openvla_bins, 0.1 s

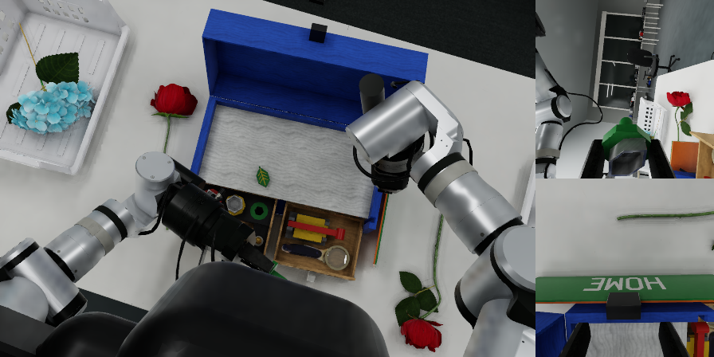R 233 -22 948, 25 25 94, -22 96 -19, 63. L -2 147 852, 81 55 -20, 2 32 95, 39. Camera 1071, 0 -19 -98

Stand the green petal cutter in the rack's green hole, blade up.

128 128 128 128 128 128 180 129 137 133 159 134 149 0
